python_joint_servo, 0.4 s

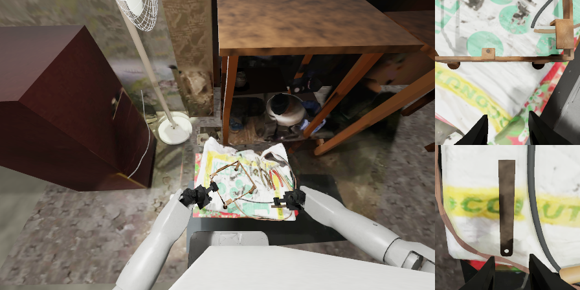R joints -3 -47 51 78 30 -19 46, 329 -350 88, 0 -1 -100, 100 5 0, 29. L joints -17 23 -20 -99 -26 33 45, 347 118 203, 22 -41 -89, -88 -48 1, 33. Torso joints -371. Base. Camera 161 62 1072, 51 1 -86, 0 -100 -1
right.servo_j([-0.060, -0.823, 0.886, 1.354, 0.531, -0.339, 0.795])
right.gripper.move(0.029)
left.servo_j([-0.304, 0.403, -0.358, -1.729, -0.460, 0.584, 0.794])
left.gripper.move(0.033)
torso.move(-0.371)
base.move(0.000, 0.000, 0.000)

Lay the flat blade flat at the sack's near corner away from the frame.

right.servo_j([-0.049, -0.872, 0.875, 1.430, 0.522, -0.366, 0.820])
right.gripper.move(0.030)
left.gripper.move(0.034)
base.move(0.000, 0.000, 0.001)
